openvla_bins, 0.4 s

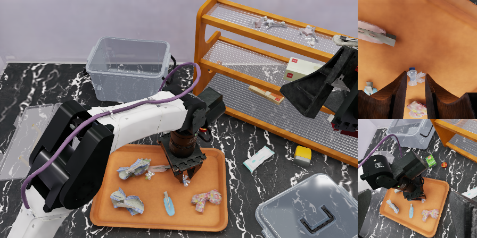R 202 -41 528, -42 -53 74, 82 12 56, 92. L 15 140 826, -7 53 84, 91 -31 27, 20. Camera 734, 0 -65 -76

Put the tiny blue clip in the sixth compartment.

128 128 128 128 128 128 255 101 89 106 136 134 137 39
